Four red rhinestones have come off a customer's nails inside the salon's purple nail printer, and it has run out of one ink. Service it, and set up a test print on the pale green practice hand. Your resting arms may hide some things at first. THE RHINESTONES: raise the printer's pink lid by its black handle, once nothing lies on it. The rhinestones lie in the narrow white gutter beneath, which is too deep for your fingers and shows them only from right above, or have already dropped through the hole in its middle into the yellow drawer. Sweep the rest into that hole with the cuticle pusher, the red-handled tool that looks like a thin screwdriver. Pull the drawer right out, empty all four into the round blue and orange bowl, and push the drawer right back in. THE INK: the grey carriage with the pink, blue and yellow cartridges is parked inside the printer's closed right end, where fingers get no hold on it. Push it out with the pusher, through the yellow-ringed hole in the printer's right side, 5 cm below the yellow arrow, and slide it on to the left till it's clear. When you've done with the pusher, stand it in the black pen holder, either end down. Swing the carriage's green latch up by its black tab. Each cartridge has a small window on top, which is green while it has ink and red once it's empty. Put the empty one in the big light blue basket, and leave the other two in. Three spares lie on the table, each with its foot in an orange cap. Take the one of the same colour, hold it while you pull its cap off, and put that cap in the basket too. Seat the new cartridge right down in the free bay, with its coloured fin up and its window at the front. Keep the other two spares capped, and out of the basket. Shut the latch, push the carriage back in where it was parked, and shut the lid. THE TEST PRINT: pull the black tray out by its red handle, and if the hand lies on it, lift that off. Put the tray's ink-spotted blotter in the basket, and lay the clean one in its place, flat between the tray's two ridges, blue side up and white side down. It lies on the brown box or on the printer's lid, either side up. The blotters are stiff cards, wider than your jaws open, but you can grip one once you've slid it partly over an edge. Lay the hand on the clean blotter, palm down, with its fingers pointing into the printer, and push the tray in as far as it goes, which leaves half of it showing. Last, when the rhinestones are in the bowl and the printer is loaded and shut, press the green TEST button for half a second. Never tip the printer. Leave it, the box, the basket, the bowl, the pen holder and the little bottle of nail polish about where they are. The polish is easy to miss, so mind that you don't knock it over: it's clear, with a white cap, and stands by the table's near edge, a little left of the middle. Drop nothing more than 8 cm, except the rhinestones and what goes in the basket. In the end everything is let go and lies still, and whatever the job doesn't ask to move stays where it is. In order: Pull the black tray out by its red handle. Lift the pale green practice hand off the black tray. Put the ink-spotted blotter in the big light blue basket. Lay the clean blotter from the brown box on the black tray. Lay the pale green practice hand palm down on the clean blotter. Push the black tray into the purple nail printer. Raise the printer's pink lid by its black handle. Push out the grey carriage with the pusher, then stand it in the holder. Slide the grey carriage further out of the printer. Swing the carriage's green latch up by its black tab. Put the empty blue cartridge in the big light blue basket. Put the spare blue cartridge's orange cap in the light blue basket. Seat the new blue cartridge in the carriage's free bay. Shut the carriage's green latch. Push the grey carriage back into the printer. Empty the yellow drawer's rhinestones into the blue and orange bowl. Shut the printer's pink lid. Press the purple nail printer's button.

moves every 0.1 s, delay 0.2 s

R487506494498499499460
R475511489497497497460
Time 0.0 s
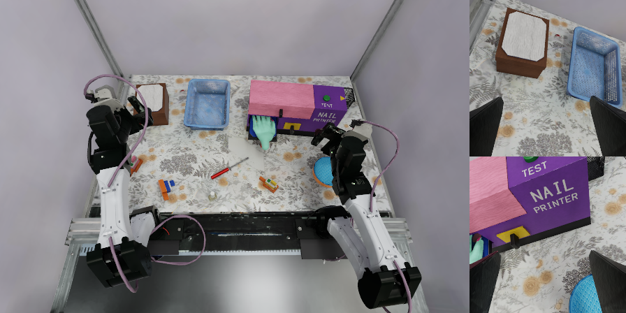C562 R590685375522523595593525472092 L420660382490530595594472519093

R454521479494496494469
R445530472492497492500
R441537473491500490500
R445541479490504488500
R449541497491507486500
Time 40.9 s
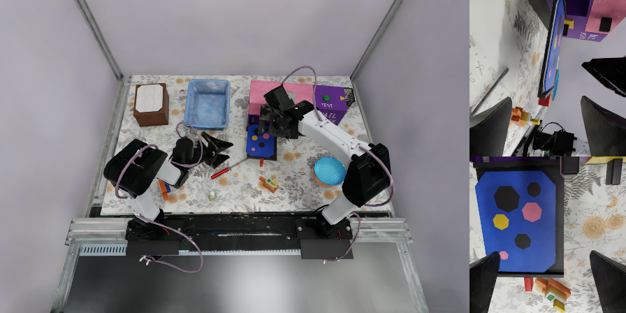C562 R544701383503584554600502492093 L497712378574528561523404516073

R499491498501499504500
R498491498501499504500
R499491498501499504500
R499491498501499504500
R499491499501499504500
R499491498501499504500
R499490499501499504500
R498490498501499503500
R498491498501499503500
R498490499502499503500
R498490500502499504500
R498490500502499504500
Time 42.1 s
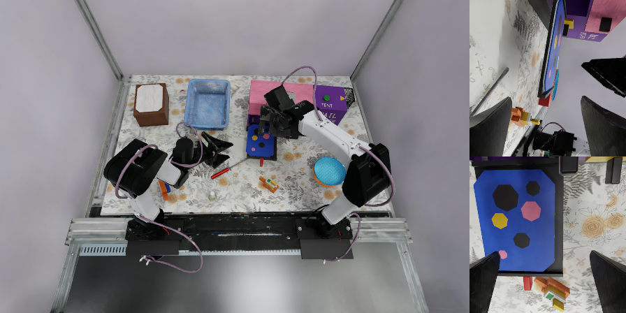C562 R544701383503585553600502492093 L497712378574528561523404516073

R499499507502499504460
R500508514502499504460
R499519515502499504461
R496526514503499504487
R493527510503498504492
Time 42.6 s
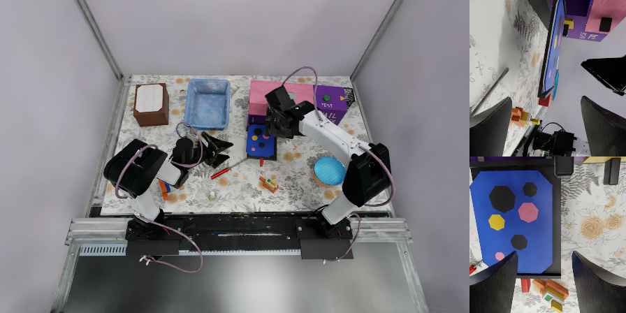C562 R546703383503585553600502491053 L497712378574528561523404516073

R491521509503498505500
R490512511505498505500
R489509512505498506500
R491509510504498505500
R492509509503498505500
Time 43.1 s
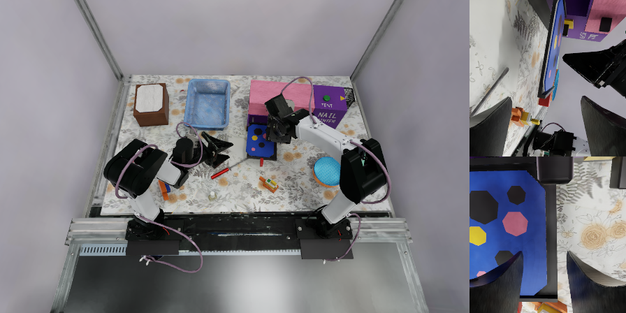C562 R547714384504585552600501491043 L497712378574528561523404516073

R492504508503498505500
R492501507503498504500
R493501505502499504500
R494501504501499504500
R494501504501499504500
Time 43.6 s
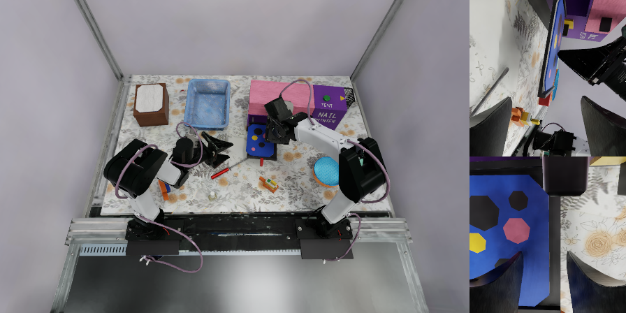C562 R546716385503584554600502492043 L497712378574528561523404516073

R494501504501499503500
R494501504501499503500
R494501504501499503500
R495501504501499503500
R495501504501499503500
R495501504501499503500
R495501504501499503500
R495501504501499503500
R495501503501499503500
R496501502
R497501501
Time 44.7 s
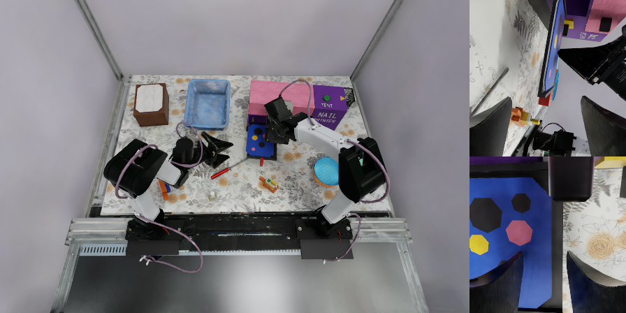C562 R545716386502584555600503492043 L497712378574528561523404516073

R498501500
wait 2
R495502500
R492503500
R487504502
R484505505
R477505505
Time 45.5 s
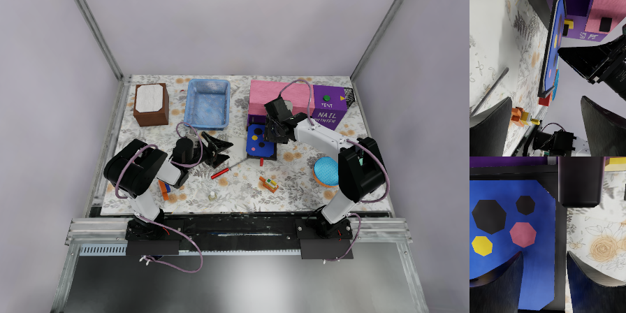C562 R544716387501583556600504492043 L497712378574528561523404516073

R472505503
R469505500
R468505497497500502500
R473504495496500502500
R479502493496500502500
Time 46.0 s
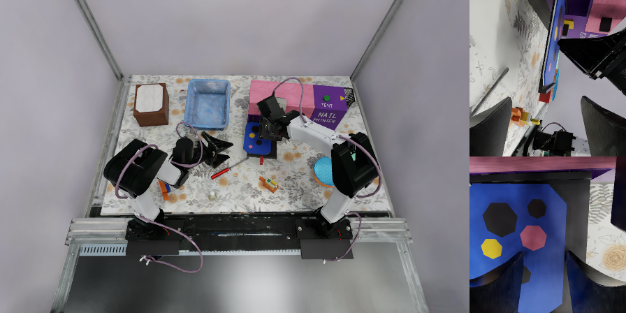C562 R538716391501581558600504492043 L497712378574528561523404516073

R487499491495500502500
R492497491495500501500
R495486490495500501500
R498475490496500501500
R506461488497500501500
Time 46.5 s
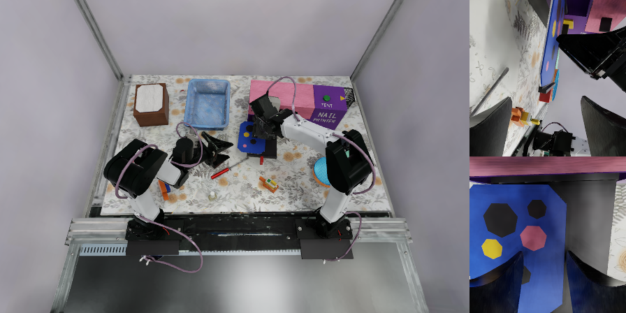C562 R533716391500581558600505493043 L497712378574528561523404516073

R512449490
R518450489
R520454489
R520464489
R517473490
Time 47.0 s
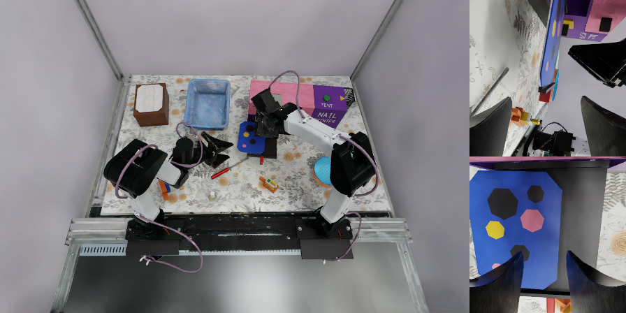C562 R535709388499584554600505493043 L497712378574528561523404516073

R514480490
R514484490
R514484490
R514484489
R514484490
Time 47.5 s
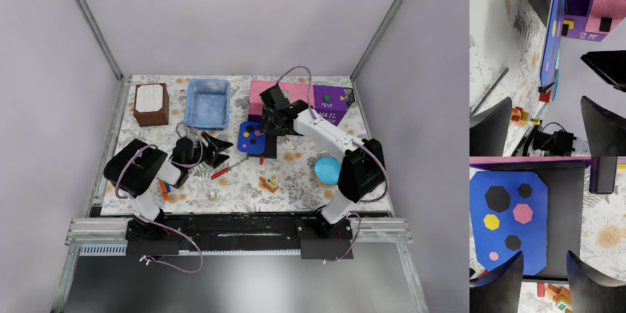C562 R539703386499584555600506493043 L497712378574528561523404516073

R511485491
R509487492
R506488493
R506489494
R506489494
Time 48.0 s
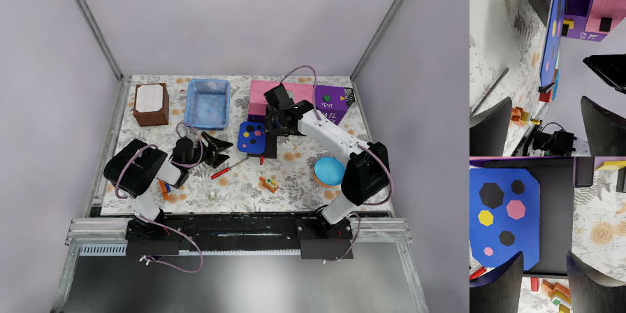C562 R542702385499584554600506493043 L497712378574528561523404516073

R506489494
R506489494
R506489495
R505488495
R505488495
R505488495
R505488495
R505488495
R505488496
R504491498
R503496500
R501499501
hold
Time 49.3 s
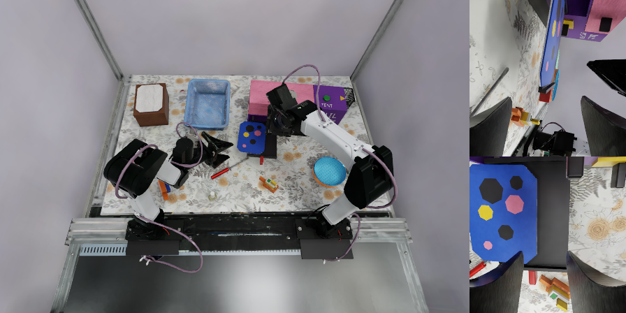C562 R543699383498583555600506493043 L497712378574528561523404516073

hold
R495503490502501498500 L510503503500502500500
R490507479504501496500 L519506507500504500500
R486511469506501495500 L525508511501504500500
R482511466509502495500 L525506512501503499500
R483509471511504496500 L521502512502502499500
